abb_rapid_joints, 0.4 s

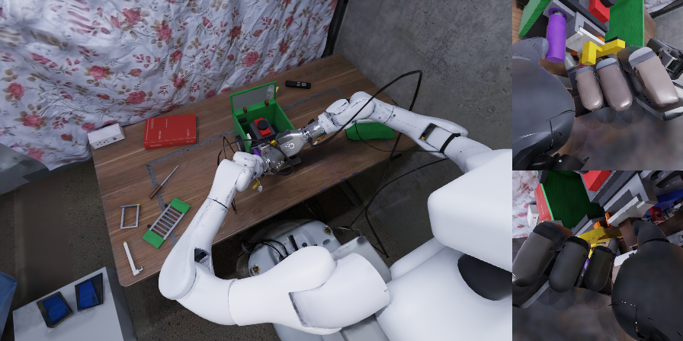R joints -19 -45 -44 -110 -98 55 -1, 527 -20 120, 73 2 -68, 0 -100 -3, 26, tips -63 -143 231, -61 -179 230, -25 -142 141, -5 -144 132, 11 -151 128. L joints 21 57 49 -123 123 -49 19, 519 79 119, 86 3 -50, -5 -99 -14, 18, tips -68 150 214, -70 182 219, -35 149 126, -22 154 116, -3 163 109. Camera 30 341 963, 46 -23 -86, -45 -89 0
T_ROB_R: MoveAbsJ [-19.4,-45.1,-44.1,-109.8,-98.2,54.8,-0.5], vmax, fine, tool0;
T_ROB_R: g_MoveTo 26.1;
T_ROB_R: Set_thumb [-62.6,-143.4,231.3];
T_ROB_R: Set_index [-61.5,-179.0,229.7];
T_ROB_R: Set_middle [-25.0,-142.1,141.5];
T_ROB_R: Set_ring [-5.2,-143.6,131.6];
T_ROB_R: Set_little [11.1,-150.9,128.0];
T_ROB_L: MoveAbsJ [21.1,57.2,48.5,-123.5,123.4,-49.3,18.6], vmax, fine, tool0;
T_ROB_L: g_MoveTo 18.2;
T_ROB_L: Set_thumb [-67.5,150.1,213.9];
T_ROB_L: Set_index [-69.9,182.4,218.8];
T_ROB_L: Set_middle [-34.9,149.4,125.5];
T_ROB_L: Set_ring [-21.6,153.7,116.2];
T_ROB_L: Set_little [-2.6,162.6,108.5];

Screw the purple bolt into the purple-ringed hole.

T_ROB_R: MoveAbsJ [-20.0,-46.4,-43.4,-112.3,-95.2,56.3,2.1], vmax, fine, tool0;
T_ROB_R: g_MoveTo 30.4;
T_ROB_R: Set_index [-61.8,-180.0,229.9];
T_ROB_R: Set_little [11.0,-151.0,127.9];
T_ROB_L: MoveAbsJ [21.2,57.0,48.7,-123.4,123.6,-49.3,18.4], vmax, fine, tool0;
T_ROB_L: g_MoveTo 0.0;
T_ROB_L: Set_thumb [-67.8,149.7,214.1];
